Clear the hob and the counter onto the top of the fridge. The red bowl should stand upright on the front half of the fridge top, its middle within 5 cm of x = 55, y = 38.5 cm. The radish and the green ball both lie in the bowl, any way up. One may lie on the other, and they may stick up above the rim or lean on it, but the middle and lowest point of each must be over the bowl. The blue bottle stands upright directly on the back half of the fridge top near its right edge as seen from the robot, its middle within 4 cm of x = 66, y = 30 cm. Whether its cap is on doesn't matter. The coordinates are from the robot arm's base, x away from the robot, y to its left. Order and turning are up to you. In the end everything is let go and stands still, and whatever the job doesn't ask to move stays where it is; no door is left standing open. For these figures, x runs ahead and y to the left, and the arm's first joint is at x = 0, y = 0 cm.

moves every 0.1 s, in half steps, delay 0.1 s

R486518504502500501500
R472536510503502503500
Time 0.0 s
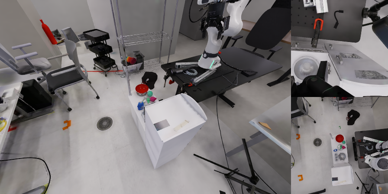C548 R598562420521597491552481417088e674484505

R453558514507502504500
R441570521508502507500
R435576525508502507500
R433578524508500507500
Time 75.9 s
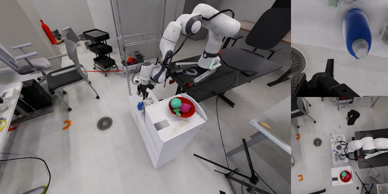C548 R491698429486598490559500419074e573552466

R504498501
R504498501
R504496501
R504498501
R504498501
R504498501
R504498501
R504498501
R504498501
R504498501
R502516501
R500534500
R495558496
R489580494
R480594489
R475598487
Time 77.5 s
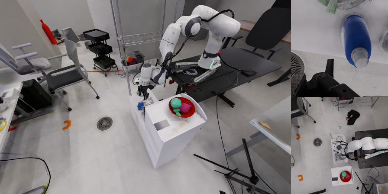C548 R493703430488599490559500419074e573556466

R475578487
R473570485
R473560485
R473552485
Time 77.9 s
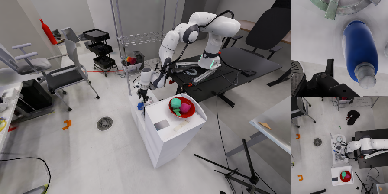C548 R492714430488599490559499419074e573567466

R475548486
R479544487
R481542487
R483538488
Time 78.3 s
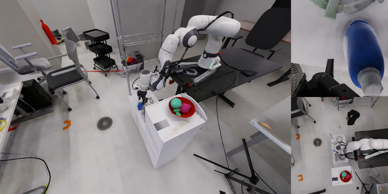C548 R490718429488599490559500419074e574573466

R485536489
R485536489
R487532489
R489528490
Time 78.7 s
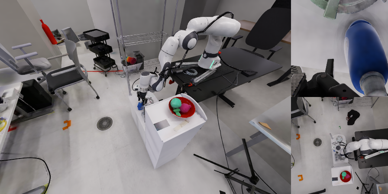C548 R490721429488599491559500419074e574576466

R489522490
R490518491
R490516491
R492516491499500502460
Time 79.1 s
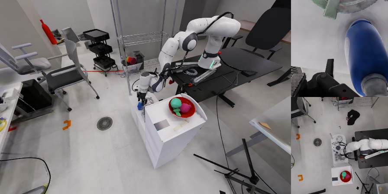C548 R489722428487599490559500419074e575579466

R492514493499500502460
R492510493499500502460
R492504498499500502460
R494498498499500502460
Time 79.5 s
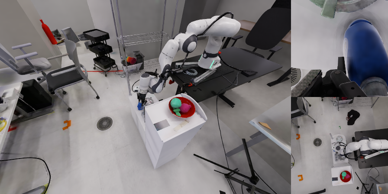C548 R489724427487599490559500419048e576582465

R497496501500500500460
R501498503500500500460
R501498503500500500460
hold
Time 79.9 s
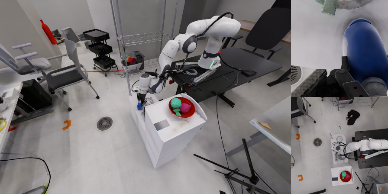C548 R488724427486599490559500419044e576582465

hold
hold
hold
hold
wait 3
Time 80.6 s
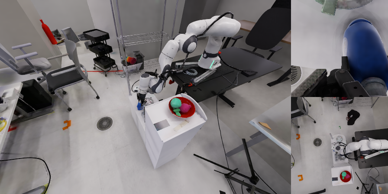C548 R488724427486599490559500419044e576582465

hold
hold
hold
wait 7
R503474499
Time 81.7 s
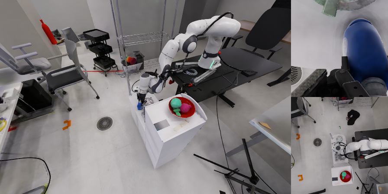C548 R488724428486599490559500419044e576581465

R504450501
R509406505
R515372507
R522346511
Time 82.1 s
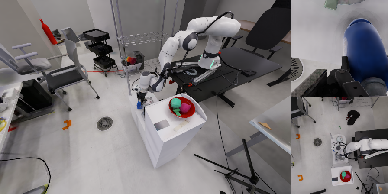C548 R487718427484598490559501419044e574574465

R529332514
R538330512502502494490
R543330510502502494490
R551338493502502494490
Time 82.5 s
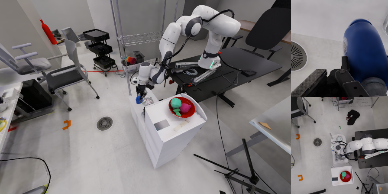C548 R487695428484598490559501420044e574552465

R556344478502502494490
R562354451500502494490
R567362429500502494490
R569370413502504494490
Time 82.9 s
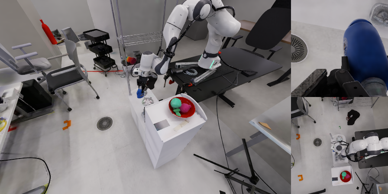C548 R491672425484598489560501420044e579531465

R567374404502504494490
R561378404502504494490
R555378409504504495490
R550378411503504497490
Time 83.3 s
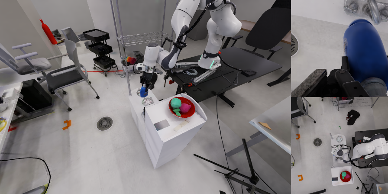C548 R500654410485598489560500420044e588517461

R548378412
R544384416
R543388419
R539400425
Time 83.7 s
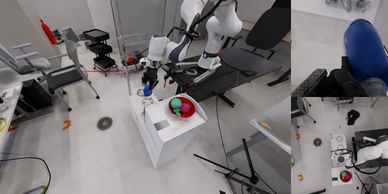C548 R508634394486598488560499420044e598507458

R534408427
R530426428504504499490
R524438426504504499490
R520454420506504500490
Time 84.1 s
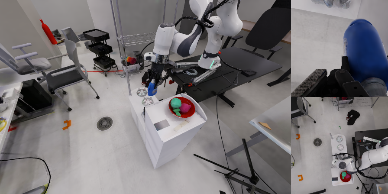C548 R515623385487598488560498420044e605502457

R517466415506504502490
R515480410506502502490
R513492408506502502490
R508508410506502502490
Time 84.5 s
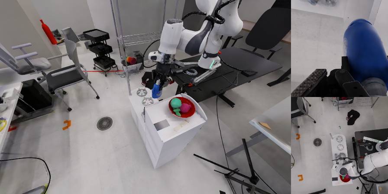C548 R521617373488598487560497420044e608501454

R501522412507504504490
R490524434507504504490
R485534444507504504490
R481536456505504504490
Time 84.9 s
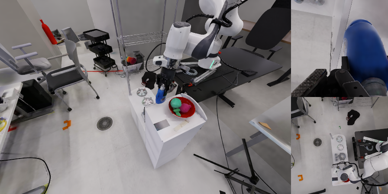C548 R526619363488599488560497420044e608504449

R478532463505504504490
R477532467505502504490
R476530471504502506490
R475528473504502506490
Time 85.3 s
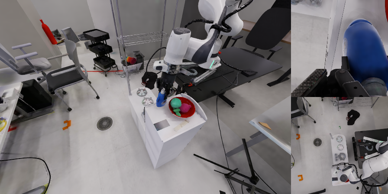C548 R527623361489599489560498420044e607507447

R475526473503502505490
R475520473502502507490
R475520473502504507490
R475522475502504507490
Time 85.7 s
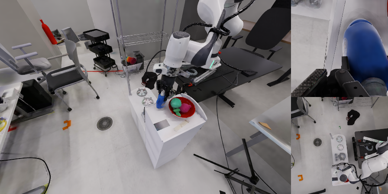C548 R527627360489599489560498420044e606509446

R475522475502502507490
R475518475502502507490
R474512477502502507490
R474508477502502507490
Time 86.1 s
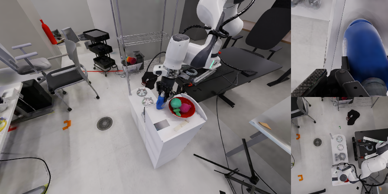C548 R527629360489599489560498420044e606510445

R474506477502502507490
R476506477502502507490
R476506477502502507490
R478504478503502505490
